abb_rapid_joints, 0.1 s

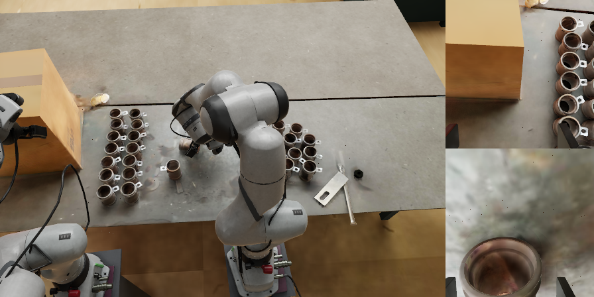R joints 1 22 19 -137 73 165 59, 485 -109 21, 16 43 -89, -93 37 2, 88. L joints 6 -63 7 -161 2 125 7, 346 370 383, 46 1 -89, 3 -100 1, 88. Camera -279 -165 1193, 53 -6 -84, -12 -99 0
T_ROB_R: MoveAbsJ [0.9,22.1,19.4,-137.1,73.3,164.9,59.0], vmax, fine, tool0;
T_ROB_R: g_MoveTo 88.2;
T_ROB_L: MoveAbsJ [5.7,-62.9,6.7,-161.1,2.1,125.3,7.0], vmax, fine, tool0;
T_ROB_L: g_MoveTo 88.4;

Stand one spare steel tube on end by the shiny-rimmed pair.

T_ROB_R: MoveAbsJ [0.6,22.2,20.0,-136.9,75.6,165.8,56.5], vmax, fine, tool0;
T_ROB_R: g_MoveTo 48.4;
